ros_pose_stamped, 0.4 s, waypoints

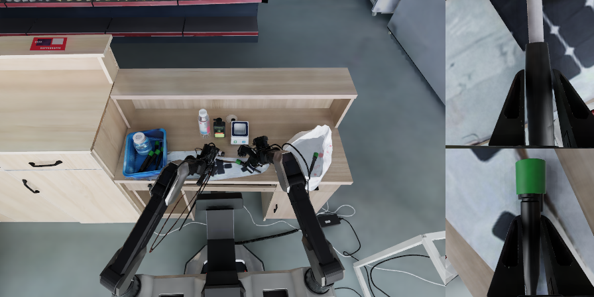R 532 -130 16, 28 47 -83, 86 -51 0, 14. L 511 55 42, 47 -13 -87, -51 -85 -15, 23. Camera -114 -12 1153, 55 0 -83, -3 -100 -2
right_pose: {position: {x: 0.5318, y: -0.1295, z: 0.0165}, orientation: {x: -0.833, y: -0.473, z: -0.251, w: 0.141}}
right_gripper: {position: 0.0142}
left_pose: {position: {x: 0.5112, y: 0.0553, z: 0.0417}, orientation: {x: -0.928, y: 0.275, z: -0.252, w: 0.004}}
left_gripper: {position: 0.0229}

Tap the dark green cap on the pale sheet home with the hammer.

right_pose: {position: {x: 0.5318, y: -0.1295, z: 0.0165}, orientation: {x: -0.832, y: -0.473, z: -0.252, w: 0.141}}
right_gripper: {position: 0.0000}
left_pose: {position: {x: 0.5122, y: 0.0672, z: 0.0488}, orientation: {x: -0.926, y: 0.279, z: -0.253, w: 0.001}}
left_gripper: {position: 0.0000}
